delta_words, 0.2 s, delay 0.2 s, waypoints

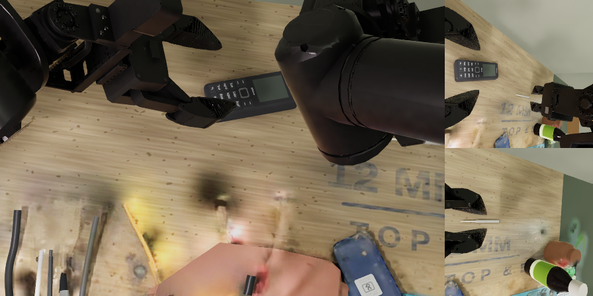R 310 796 385, 55 83 -3, -6 0 -100, 26. L 71 774 428, 78 58 22, 22 6 -97, 73. Camera 853, 8 92 40, 100 -9 0

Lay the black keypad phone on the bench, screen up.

R up 18 away 1 tipaway 1 cw 1 open 1 L down 3 near 1 tipaway 0 open 1
